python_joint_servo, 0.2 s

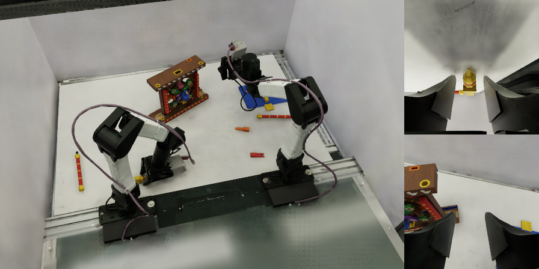R joints 16 88 51 27 -1 0, 457 -178 220, 95 27 -17, 27 -96 0, 49. L joints -51 93 41 -53 -9 32, 123 226 17, -3 30 -95, -99 -11 0, 46. Camera -595 162 1148, 61 -14 -78, -22 -98 0
right.servo_j([0.271, 1.528, 0.887, 0.469, -0.013, 0.006])
right.gripper.move(0.049)
left.servo_j([-0.898, 1.617, 0.711, -0.920, -0.162, 0.552])
left.gripper.move(0.046)

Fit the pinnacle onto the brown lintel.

right.gripper.move(0.050)
left.gripper.move(0.001)
